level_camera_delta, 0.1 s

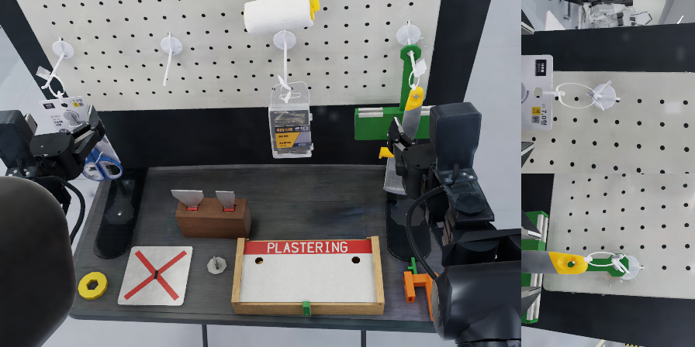R 154 568 539, -7 17 98, 100 -1 7, 46. L -379 547 613, -4 2 100, 100 -2 4, 96. Camera 883, -9 76 64, 99 12 0

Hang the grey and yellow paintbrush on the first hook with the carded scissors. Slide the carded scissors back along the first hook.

R499500508500500500499 L501500508500500500499
